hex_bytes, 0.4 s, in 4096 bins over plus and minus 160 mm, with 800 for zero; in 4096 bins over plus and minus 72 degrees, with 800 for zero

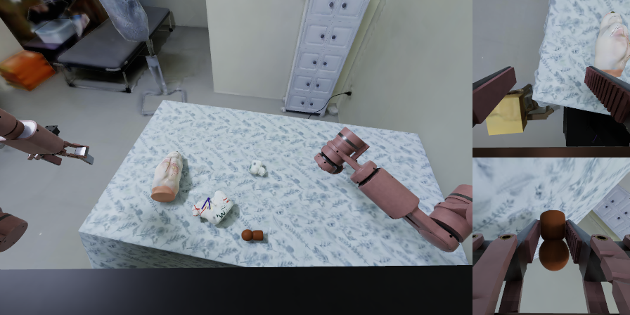R 371 643 516, 48 65 59, -31 -50 81, 31. L -446 499 379, 1 95 30, 100 -1 2, 81. Base. Head 0 52. Camera 722, 0 78 62, 100 0 0

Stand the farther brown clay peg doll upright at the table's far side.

6B3701A7283C6D151EFFF80080080080080080000C800800800800800
